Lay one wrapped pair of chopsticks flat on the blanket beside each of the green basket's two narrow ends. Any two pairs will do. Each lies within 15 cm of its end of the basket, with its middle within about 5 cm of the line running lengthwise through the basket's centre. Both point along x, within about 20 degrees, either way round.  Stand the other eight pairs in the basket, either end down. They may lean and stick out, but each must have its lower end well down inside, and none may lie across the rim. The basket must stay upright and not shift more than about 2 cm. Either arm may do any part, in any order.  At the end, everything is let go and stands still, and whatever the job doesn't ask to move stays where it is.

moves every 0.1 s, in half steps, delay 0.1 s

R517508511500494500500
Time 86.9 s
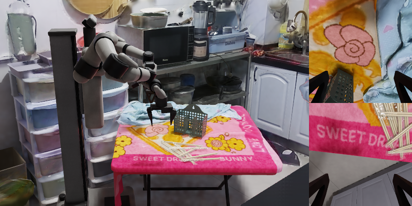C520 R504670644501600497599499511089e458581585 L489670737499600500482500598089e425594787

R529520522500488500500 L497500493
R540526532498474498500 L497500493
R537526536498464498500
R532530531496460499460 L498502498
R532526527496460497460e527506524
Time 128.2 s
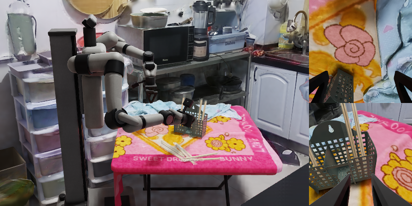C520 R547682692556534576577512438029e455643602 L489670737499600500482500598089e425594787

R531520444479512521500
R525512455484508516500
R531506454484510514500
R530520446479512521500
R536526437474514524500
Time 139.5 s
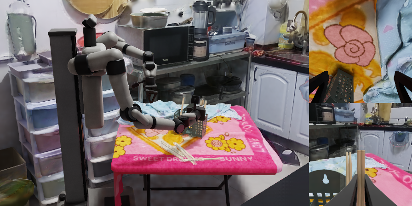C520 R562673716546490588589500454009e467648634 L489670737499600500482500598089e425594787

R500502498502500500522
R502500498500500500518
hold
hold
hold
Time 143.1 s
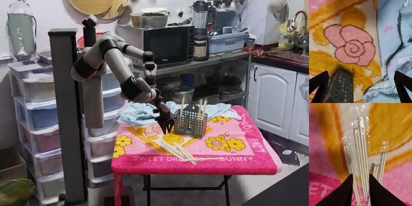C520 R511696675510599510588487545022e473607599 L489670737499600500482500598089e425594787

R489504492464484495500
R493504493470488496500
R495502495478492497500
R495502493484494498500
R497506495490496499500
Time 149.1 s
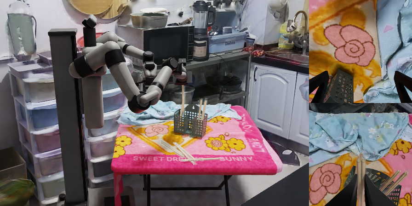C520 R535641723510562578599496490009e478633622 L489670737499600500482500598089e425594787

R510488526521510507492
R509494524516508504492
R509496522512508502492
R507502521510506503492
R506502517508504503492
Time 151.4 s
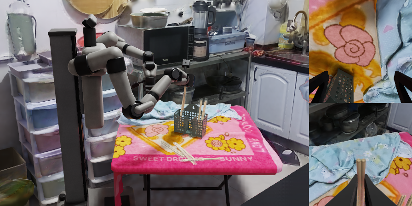C520 R539644733518542589597506477009e470646633 L489670737499600500482500598089e425594787

R497564495
R496550497
R493562493
R495554495
R497554495
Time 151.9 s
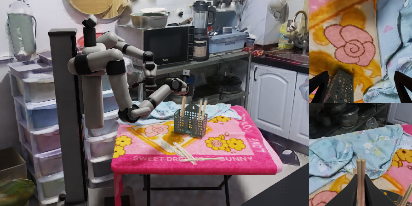C520 R540657732518542589597506477009e466649631 L489670737499600500482500598089e425594787

R494538497
R494528499
R494524499
R494530497
R494530497
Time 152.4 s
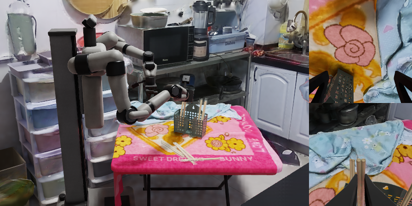C520 R540664731519542589597506477009e464651631 L489670737499600500482500598089e425594787

R494522499
R494516499
R494516499
R494518499
R494518499
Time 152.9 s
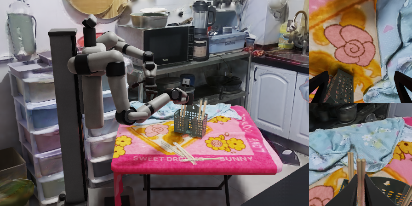C520 R540668731519542589597506477009e463651631 L489670737499600500482500598089e425594787

R494514501
R494510501498498502522
R494506501498498502522
R496504501498498500518
R496504501
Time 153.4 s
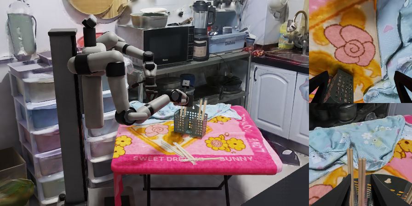C520 R540670730519542589597506477028e462652631 L489670737499600500482500598089e425594787

R496504501
hold
hold
hold
R496494473
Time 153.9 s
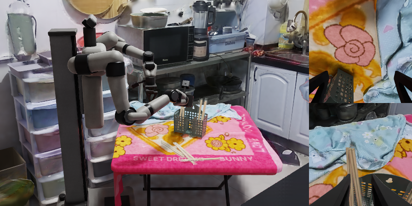C520 R539671731518543588597506477029e462651630 L489670737499600500482500598089e425594787

R492486446
R495490426497492495500
R493506422491486493500
R495508426489484490500
R496502429488480486500
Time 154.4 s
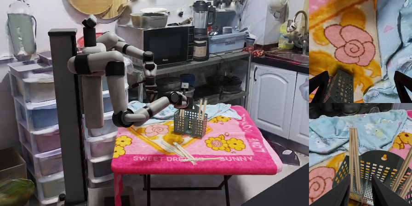C520 R537671717513547587599502484029e460650619 L489670737499600500482500598089e425594787

R496504429486476484500
R504500448490484486500
R504504448488484484500
R499508441485476482500
R501510452488484488500
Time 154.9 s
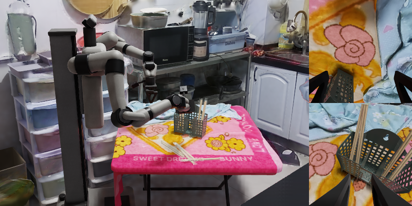C520 R535673703504554584599490502029e460644608 L489670737499600500482500598089e425594787

R508510449488484488500
R500512443487476482500
R503518428481472479500
R505520426479474479500
R504516434481472479500
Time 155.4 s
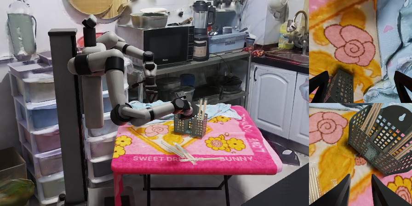C520 R535678688496565576594478524029e461637601 L489670737499600500482500598089e425594787

R503514436483472479500
R505516436481474481500
R505514438481474479500
R504512444481472479500
R504514444481472479500
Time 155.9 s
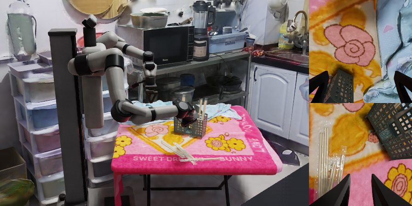C520 R534683673491578562580469551029e462631596 L489670737499600500482500598089e425594787

R504514446483472481500
R504514448483472481500
R505512450481472479500
R507510453481472479500
R506508456483472479500
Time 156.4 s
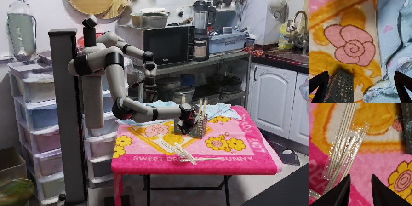C520 R534688660491588546558467574029e464627595 L489670737499600500482500598089e425594787

R506510458483472479500
R506510460483472479500
R508508463483474479500
R507506465485474480500
R507504469485472480500
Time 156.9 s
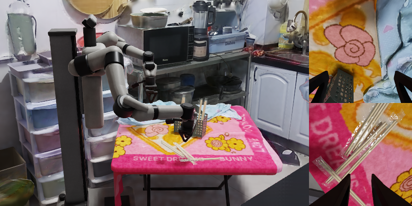C520 R534693649497596528533474591029e464625594 L489670737499600500482500598089e425594787

R504504474485470480500
R504504476485470480500
R504504476485472480500
R501508478485472480500
R497510481485472482500e489502492
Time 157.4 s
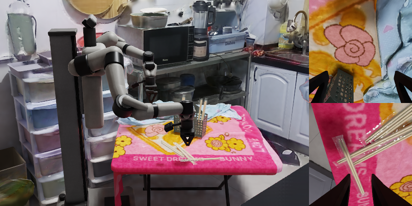C520 R536694641510599513505486599029e463625593 L489670737499600500482500598089e425594787

R497510481485472482500e489502492
R498508484486476486500
R496508487491484491500
R498504490497490493500
R498504498501494496500
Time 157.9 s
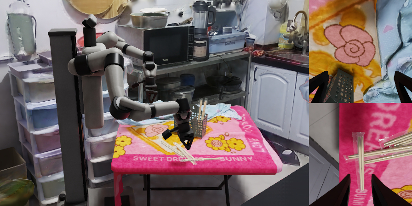C520 R536697636521598504485500599029e461626592 L489670737499600500482500598089e425594787

R498508502
R497510506
R499508506
R499510508
R501506506
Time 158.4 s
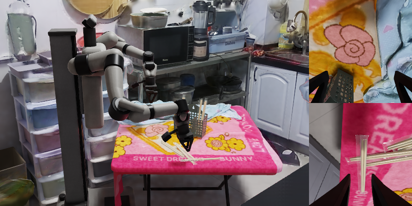C520 R535699635522598503483501599029e460628591 L489670737499600500482500598089e425594787

R499502504
hold
R501498504
R499498504
R499498504
hold
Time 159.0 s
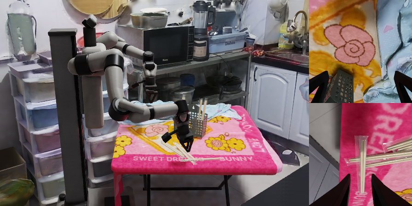C520 R536699635522598504483500599029e460629592 L489670737499600500482500598089e425594787

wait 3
R495522505
R491542509
R486550510
R491534505
R497524504
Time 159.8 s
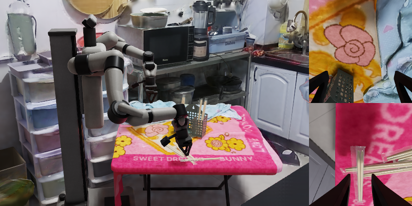C520 R534706636521598504482500598029e458632594 L489670737499600500482500598089e425594787

R502524500
R502524500
R497522504
R497518504
R500514502
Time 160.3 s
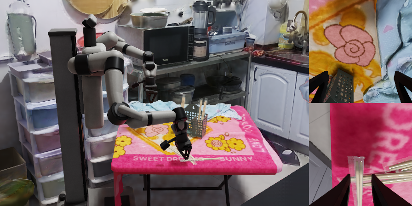C520 R534711637522598504482500598029e458635595 L489670737499600500482500598089e425594787

R500516500e506496503
R500516500500500502500e506496503
R502510498
R508500497
R508498501
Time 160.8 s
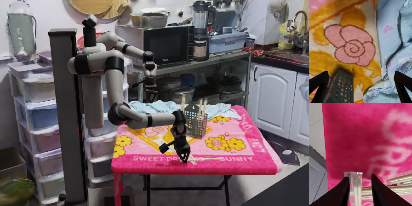C520 R532715637520598505483499598029e458635596 L489670737499600500482500598089e425594787

R504500499498500498471
R504500499498500498471
R502500498498500498484
R505498497498500498492
R504498499500500498492
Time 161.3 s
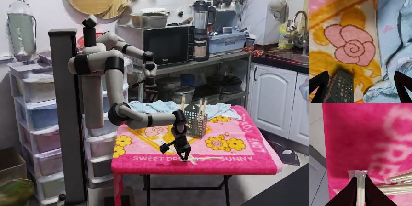C520 R533715637520598504482499598009e459635596 L489670737499600500482500598089e425594787

R502498500500500500492
hold
hold
hold
hold
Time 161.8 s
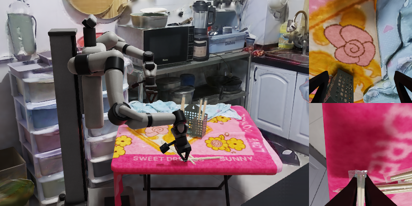C520 R533715637521598504482499598009e459635596 L489670737499600500482500598089e425594787

R494474511502502502492
R491448523503504505492
R487426545507512509492
R486420556510522516492
R485420573513526520492
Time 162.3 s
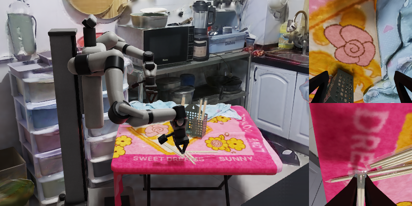C520 R530705645514599508489494599009e460632595 L489670737499600500482500598089e425594787

R485424575513526520492
R487426577513528520492
R489426577513528522492e528464504
R493430578513526522492e531464509
R497428576513526520492
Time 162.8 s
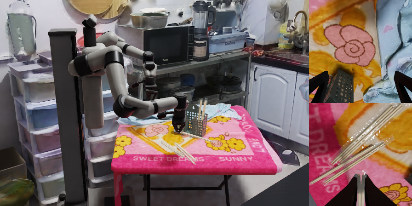C520 R525687665497598519517481597009e465625595 L489670737499600500482500598089e425594787

R501428577513528520492
R496432584515526520492
R496438580517526523492e530474519
R498438579517526523492e532464519
R512434572515528520492
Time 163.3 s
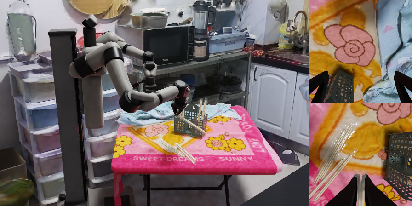C520 R523671684484593534544476587009e471621599 L489670737499600500482500598089e425594787

R516434571515530518492
R510442572517528521492
R510442568517528523492e526484528
R512444569517526523492e526480528
R521444564515528520492
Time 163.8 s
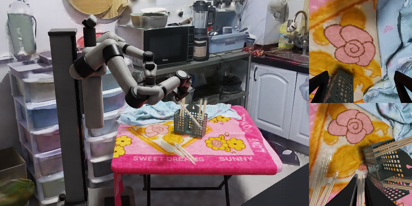C520 R525657701477583551569477569009e477619606 L489670737499600500482500598089e425594787

R519452561515528520492
R518454559517528521492
R520456554517528523492
R521458552517528523492
R521466550517530523492
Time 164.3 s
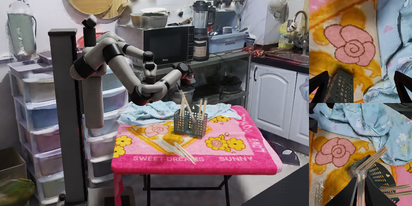C520 R530645715476571567587485547009e481620614 L489670737499600500482500598089e425594787

R519468549517530523492
R520474543517528523492
R518482541517528525492
R519486537517530525492
R517490535517526523492
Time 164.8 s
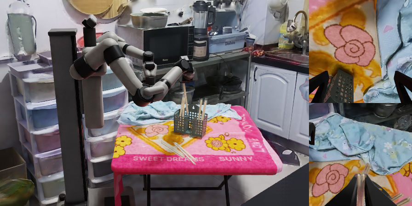C520 R535638726483557581598498522009e483624622 L489670737499600500482500598089e425594787

R511494522512516514492
R503500519507512509492
R502502516505510509492
R499500520507508509492
R500498516505508507492
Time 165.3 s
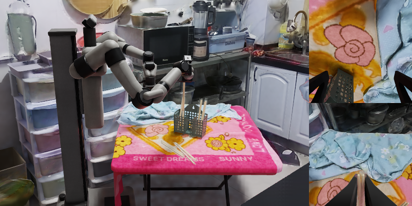C520 R536637732488549586599507510009e482629627 L489670737499600500482500598089e425594787

R502500512503508505492e499504506
R501502510503506505492e499504504
R501502510503504505492
R501504510503506505492
R501504508503504505492
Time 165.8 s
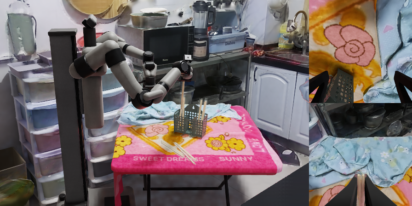C520 R536636735491546588599510505009e481631629 L489670737499600500482500598089e425594787

R499506504
hold
hold
hold
R498532498
R495560493500502502492
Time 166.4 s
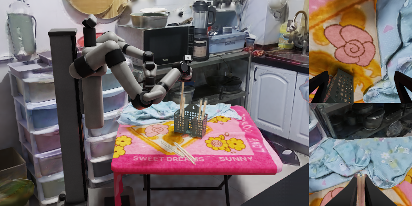C520 R536637736491545589599511504009e481632630 L489670737499600500482500598089e425594787

R493574491
R496578487
R500572488
R498568490
R499546492
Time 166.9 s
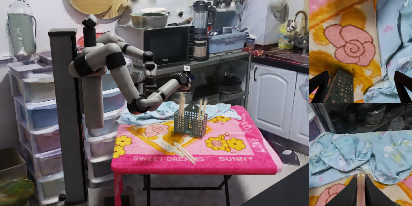C520 R534653735491544589599513504009e476638629 L489670737499600500482500598089e425594787

R499536494
R499534494
R501534494
R499536494
R499528496
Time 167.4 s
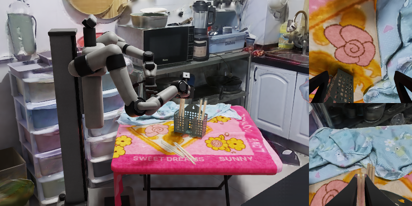C520 R534661734491544589599513504009e474640628 L489670737499600500482500598089e425594787

R499520496
R501518496
R501518496
R501518496
R501516496
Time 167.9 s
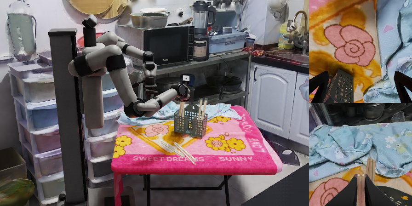C520 R534665733491544589599513504009e473641628 L489670737499600500482500598089e425594787

R501514496
R501510496498502500522
R500508498498502500522
R500506498498500500518
R500506498
